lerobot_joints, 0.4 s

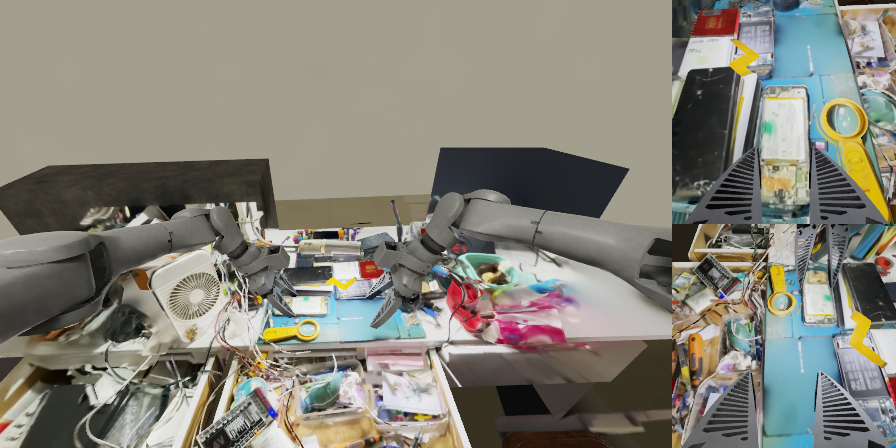R joints 16 -48 -81 -90 24 -30 60, 533 -67 81, -1 48 -88, 100 2 0, 83. L joints -18 40 90 -54 -25 4 -61, 605 166 21, 5 -46 -89, -100 -4 -4, 65. Base. Camera 49 25 666, 84 1 -54, 0 -100 -1
{"right_j1.pos": 16.1, "right_j2.pos": -47.6, "right_j3.pos": -80.7, "right_j4.pos": -89.7, "right_j5.pos": 24.1, "right_j6.pos": -29.9, "right_j7.pos": 59.6, "right_grip.pos": 69, "left_j1.pos": -17.8, "left_j2.pos": 39.5, "left_j3.pos": 89.5, "left_j4.pos": -53.7, "left_j5.pos": -25.2, "left_j6.pos": 3.8, "left_j7.pos": -61.2, "left_grip.pos": 54, "forward.pos": 0.0, "left.pos": 0.0, "turn_left.pos": 0.0}

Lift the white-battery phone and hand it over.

{"right_j1.pos": 16.1, "right_j2.pos": -47.6, "right_j3.pos": -80.7, "right_j4.pos": -89.7, "right_j5.pos": 24.1, "right_j6.pos": -29.9, "right_j7.pos": 59.6, "right_grip.pos": 69, "left_j1.pos": -18.5, "left_j2.pos": 40.3, "left_j3.pos": 89.6, "left_j4.pos": -55.8, "left_j5.pos": -25.1, "left_j6.pos": 5.6, "left_j7.pos": -61.3, "left_grip.pos": 46, "forward.pos": 0.0, "left.pos": 0.0, "turn_left.pos": 0.0}
